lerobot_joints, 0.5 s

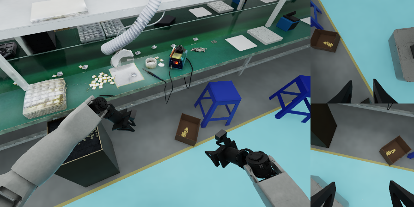R joints 23 -32 5 121 -7 -46 25, 415 -208 177, 54 40 -74, 60 -80 0, 72. L joints 20 43 -35 -90 -2 10 74, 515 167 173, -8 -64 -77, -99 13 0, 28. Torso joints -205. Base. Camera 160 57 860, 59 0 -80, 1 -100 1
{"right_j1.pos": 23.4, "right_j2.pos": -31.9, "right_j3.pos": 5.3, "right_j4.pos": 120.8, "right_j5.pos": -7.4, "right_j6.pos": -46.4, "right_j7.pos": 25.2, "right_grip.pos": 80, "left_j1.pos": 19.5, "left_j2.pos": 43.0, "left_j3.pos": -35.3, "left_j4.pos": -90.5, "left_j5.pos": -2.3, "left_j6.pos": 9.9, "left_j7.pos": 73.9, "left_grip.pos": 31, "t1.pos": -205.0, "forward.pos": 0.0, "left.pos": 0.0, "turn_left.pos": 0.0}

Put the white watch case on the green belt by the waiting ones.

{"right_j1.pos": 23.4, "right_j2.pos": -31.9, "right_j3.pos": 5.3, "right_j4.pos": 120.8, "right_j5.pos": -7.5, "right_j6.pos": -46.4, "right_j7.pos": 25.2, "right_grip.pos": 81, "left_j1.pos": 19.6, "left_j2.pos": 43.0, "left_j3.pos": -35.3, "left_j4.pos": -90.4, "left_j5.pos": -2.3, "left_j6.pos": 9.9, "left_j7.pos": 73.9, "left_grip.pos": 31, "t1.pos": -205.0, "forward.pos": 23.3, "left.pos": -7.0, "turn_left.pos": 1.8}
